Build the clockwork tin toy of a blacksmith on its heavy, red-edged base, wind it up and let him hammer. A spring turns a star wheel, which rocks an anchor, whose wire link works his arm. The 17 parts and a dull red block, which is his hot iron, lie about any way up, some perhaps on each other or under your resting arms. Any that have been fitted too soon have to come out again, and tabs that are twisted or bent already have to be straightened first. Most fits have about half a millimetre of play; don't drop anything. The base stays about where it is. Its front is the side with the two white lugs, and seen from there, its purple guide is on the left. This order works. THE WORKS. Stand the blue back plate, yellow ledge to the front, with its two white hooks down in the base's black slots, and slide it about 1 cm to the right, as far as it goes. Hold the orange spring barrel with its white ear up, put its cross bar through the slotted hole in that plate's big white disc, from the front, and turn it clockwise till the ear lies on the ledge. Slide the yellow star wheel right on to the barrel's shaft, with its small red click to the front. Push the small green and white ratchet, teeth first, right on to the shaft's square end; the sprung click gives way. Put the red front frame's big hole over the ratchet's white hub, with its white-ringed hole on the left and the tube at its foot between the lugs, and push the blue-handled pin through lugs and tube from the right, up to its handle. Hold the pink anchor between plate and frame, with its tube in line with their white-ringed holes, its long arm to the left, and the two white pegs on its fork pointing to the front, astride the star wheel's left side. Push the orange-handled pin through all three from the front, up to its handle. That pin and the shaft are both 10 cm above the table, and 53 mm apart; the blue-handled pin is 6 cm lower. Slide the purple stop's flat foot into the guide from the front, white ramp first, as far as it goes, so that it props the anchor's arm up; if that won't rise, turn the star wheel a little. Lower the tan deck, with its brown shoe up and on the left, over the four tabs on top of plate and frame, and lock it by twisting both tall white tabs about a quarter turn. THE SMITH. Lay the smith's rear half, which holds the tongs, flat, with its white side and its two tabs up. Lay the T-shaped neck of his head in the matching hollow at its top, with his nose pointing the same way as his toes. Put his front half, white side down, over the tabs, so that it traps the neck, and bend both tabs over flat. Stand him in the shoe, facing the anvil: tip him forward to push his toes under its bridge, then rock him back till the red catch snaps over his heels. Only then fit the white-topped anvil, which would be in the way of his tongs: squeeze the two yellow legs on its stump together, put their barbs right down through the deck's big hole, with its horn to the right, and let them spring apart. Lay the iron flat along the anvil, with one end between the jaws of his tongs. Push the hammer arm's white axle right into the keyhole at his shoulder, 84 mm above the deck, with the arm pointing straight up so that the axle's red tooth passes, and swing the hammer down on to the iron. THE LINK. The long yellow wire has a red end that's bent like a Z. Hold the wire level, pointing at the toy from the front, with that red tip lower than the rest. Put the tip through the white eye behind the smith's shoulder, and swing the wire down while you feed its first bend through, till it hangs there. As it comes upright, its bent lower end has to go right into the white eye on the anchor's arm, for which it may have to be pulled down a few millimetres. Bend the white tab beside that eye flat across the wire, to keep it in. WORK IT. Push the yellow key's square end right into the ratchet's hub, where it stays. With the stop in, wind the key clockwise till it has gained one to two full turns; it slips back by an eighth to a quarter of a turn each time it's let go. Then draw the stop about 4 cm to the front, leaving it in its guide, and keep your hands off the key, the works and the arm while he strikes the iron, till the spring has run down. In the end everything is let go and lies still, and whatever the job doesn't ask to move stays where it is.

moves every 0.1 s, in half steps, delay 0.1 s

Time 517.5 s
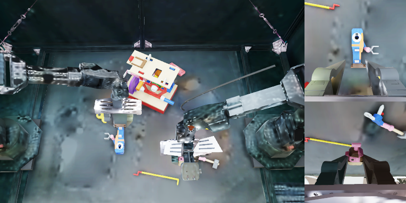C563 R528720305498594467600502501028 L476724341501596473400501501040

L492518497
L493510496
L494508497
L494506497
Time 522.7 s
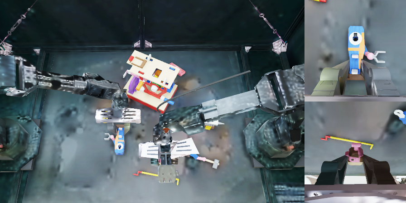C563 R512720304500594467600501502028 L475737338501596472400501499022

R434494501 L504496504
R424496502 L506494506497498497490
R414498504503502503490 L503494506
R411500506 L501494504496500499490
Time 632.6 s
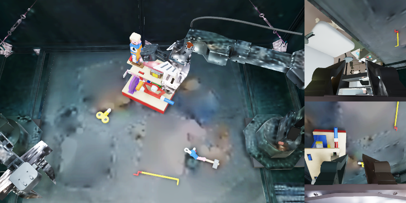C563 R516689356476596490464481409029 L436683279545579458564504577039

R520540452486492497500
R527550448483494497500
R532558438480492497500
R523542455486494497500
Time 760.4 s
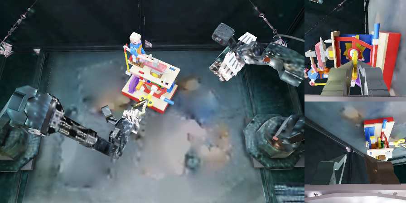C563 R552685379451577542438503422037 L498716363550501587501600498005

hold
hold
hold
hold
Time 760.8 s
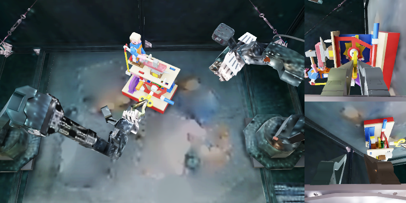C563 R552685379451577542438503422037 L498716362550501586500600498005

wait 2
L500500506
L501500510
L504500513
L504502516
L504500518503500506495
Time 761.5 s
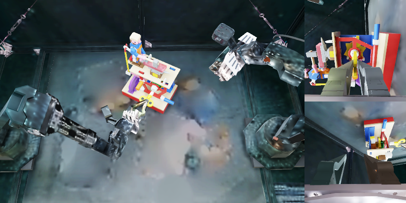C563 R552685379451577542438503422037 L498716362551501586500600499005

L504502521506498514495
L503500520508498517495
L503498517507498513495
L503498514496498493495
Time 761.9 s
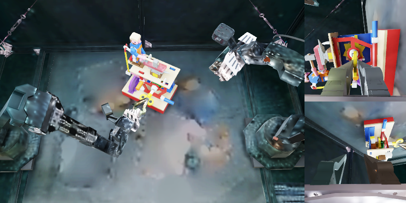C563 R552685379451577542438503422037 L499716364551502586493600502005

L503498514486498474495
L504498516482500467495
L504498516483500469495
L503500514497498494495
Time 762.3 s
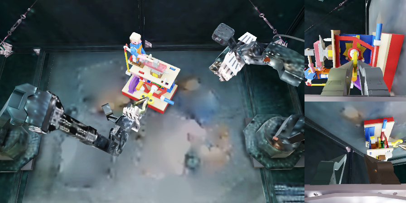C563 R552685379451577542438503422037 L499716365551501586507600495005

L501500513511498520495
L500502514511498520495
L501500513504498507495
L501500513
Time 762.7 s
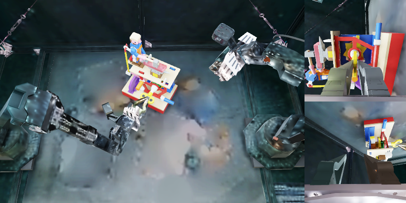C563 R552685379451577542438503422037 L499716365551501586502600498005

L501500513
L501500513
L501500513
L500500511
L500502508
L501502504
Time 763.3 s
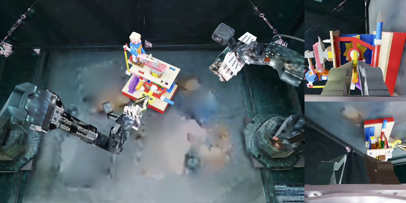C563 R552685379451577542438503422037 L499715366551501586501600498005

L500502506
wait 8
L501502504
L504498504
L506500509
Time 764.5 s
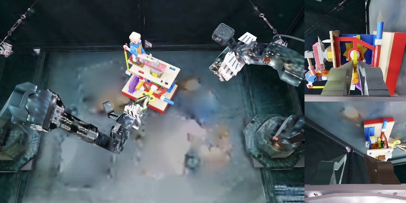C563 R552685379451577542438503422037 L500715367551501586502600498005

L504500510
L503500511
L503500511
L501500513
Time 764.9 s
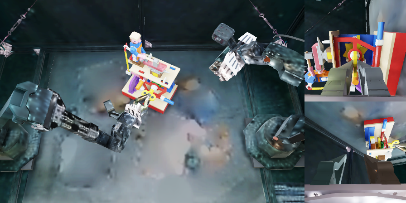C563 R552685379451577542438503422037 L500715368551501586501600498005

L503500514
L503498514
L503498514
L503498514
L501500513
L501500513
L503498514
L503498514
L500498514
L500498514
L501500513
L500498514
L503498514
L501500513
L501500510
L503500506500496500495
L501500501
L503502497501494501495
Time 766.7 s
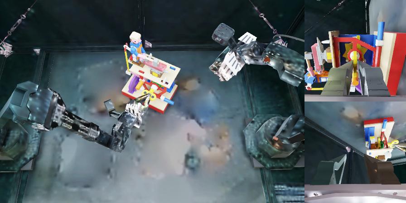C563 R552685379451577542438503422037 L501715368550501586501600498005

L501500496510496518495
L501500496518498535495
L501502496532500561495
L500502497542502580495
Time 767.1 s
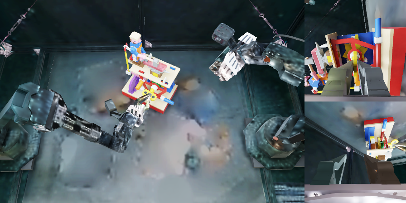C563 R552685379451577542438503422037 L501715368548501588485599507005

L501502496547502591495
L501502496547502594495
L500502497547502594495
L500502497546502592495
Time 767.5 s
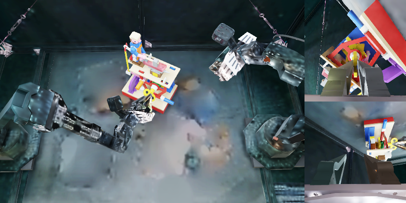C563 R552685379451577542438503422037 L502715368548502587436569534005

L500502497546502592495
L500502497546500592495
L500502497546500592495
L497504497546500592495
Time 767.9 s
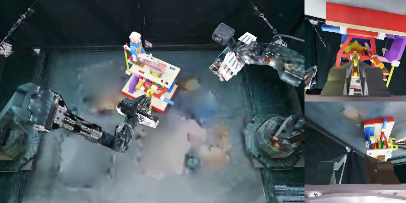C563 R552685379451577542438503422037 L502715368548503588413515547005

L497506497546500592495
L499504496546500592495
L499504499547500591495
L499504499547500591495
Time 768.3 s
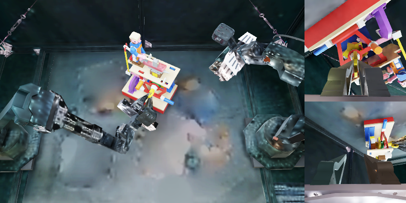C563 R552685379451577542438503422037 L503716367547504588429442540005

L497504497547500591495
L499502499546500589495
L497504500546500589495
L497504500546500589495
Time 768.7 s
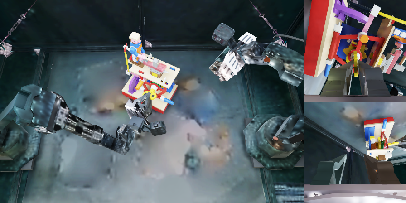C563 R552685379451577542438503422037 L503716367546503589478404515005

L497502500538500572495
L497502500529498555495
L497502500514498528495
L497500500503498509495
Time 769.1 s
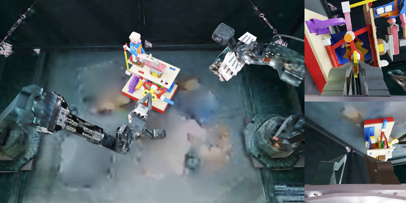C563 R552685379451577542438503422037 L502717367546502589520402492005

hold
hold
hold
hold
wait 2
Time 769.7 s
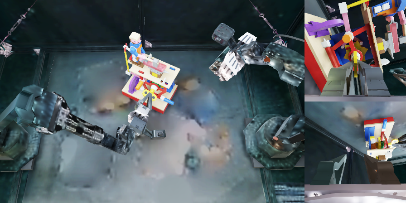C563 R552685379451577542438503422037 L502717367545502589525404489005

hold
hold
hold
L497500500500500500535
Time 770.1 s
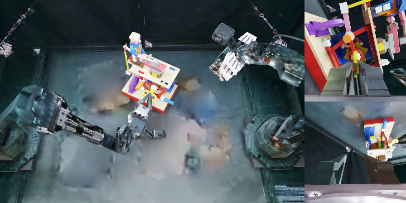C563 R552685379451577542438503422037 L502717367545502589525404490005

L499500499500500500535
L501498499501502501526
L507496490503506500507
L509494489503506500500
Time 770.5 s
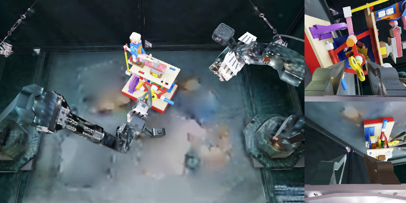C563 R552685379451577542438503422037 L501718369543504590525404492039

L507496490
L504496493
L499498482
L490498470
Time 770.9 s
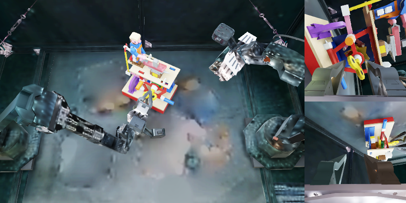C563 R552685379451577542438503422037 L501717368544503590525404491039

L486496463
L483494463
L487494476
L492494489490498479500
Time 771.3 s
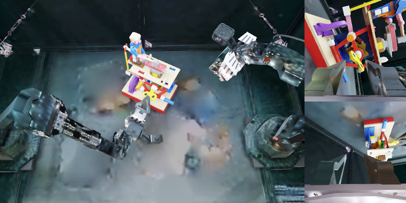C563 R552685379451577542438503422037 L499718363545503589526404490039

L496494499479498459500
L497494500462498430500
L500496500453498409500
L500496500447498401500
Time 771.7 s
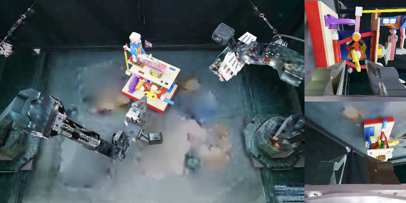C563 R552685379451577542438503422037 L499717362545503589494400507039

L500496500446498399500
L500494500447498398500
L499496499447498398500
L499496499446498399500
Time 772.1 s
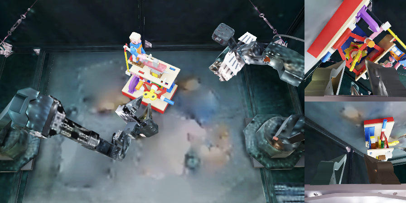C563 R552685379451577542438503422037 L499717362546504589435434537039

L499496501447498401500
L500498500447500401500
L499498501447500401500
L499498501447498401500
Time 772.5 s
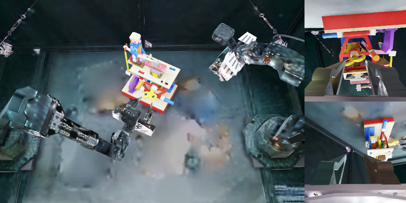C563 R552685379451577542438503422037 L499716362548504588412504548039

L497498503447498401500
L497500503448498402500
L497498503448498402500
L499498504448498402500
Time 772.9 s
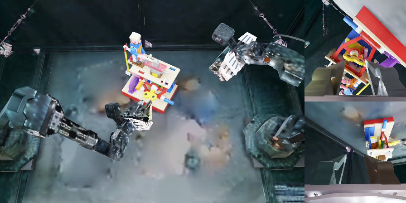C563 R552685379451577542438503422037 L499716362549503587439572532039

L499498504448498402500
L497498503450498403500
L496500504450498403500
L496502504460498422500
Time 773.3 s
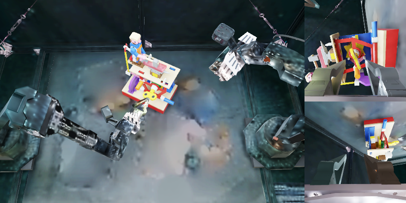C563 R552685379451577542438503422037 L498715362549501587499600499039

L497504503469498443500
L501508513485498473500
L505508523496498493500
L510508527
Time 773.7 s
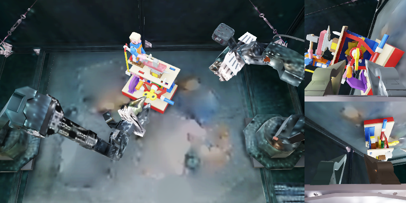C563 R552685379451577542438503422037 L498715362549500587533593481039

L507508521
L507510518
L508510517
L510510521
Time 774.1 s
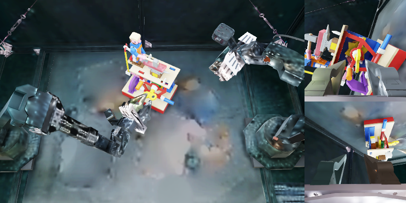C563 R552685379451577542438503422037 L499715365548500588534592481039

L510510524
L508510520
L506510514
L504510507
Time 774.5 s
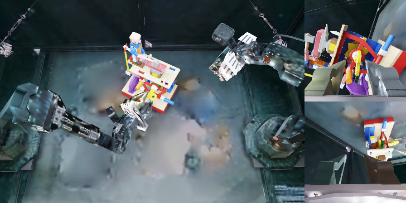C563 R552685379451577542438503422037 L500715367548500588534592481039

L501510507
L501510507
L501510507
L503508506
L501502504
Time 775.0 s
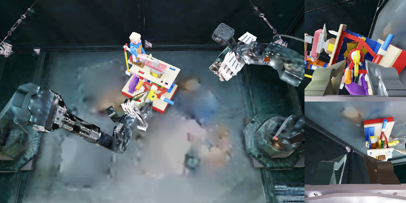C563 R552685379451577542438503422037 L501715368548500588533593482039

hold
hold
hold
L500502500500500500460
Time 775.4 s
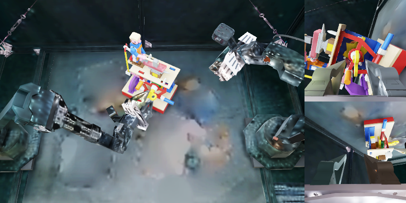C563 R552685379451577542438503422037 L501716368548500588532593482039

L500502500500500500460
L500500500500500500474
L500498500499500499494
L500498500499500499495
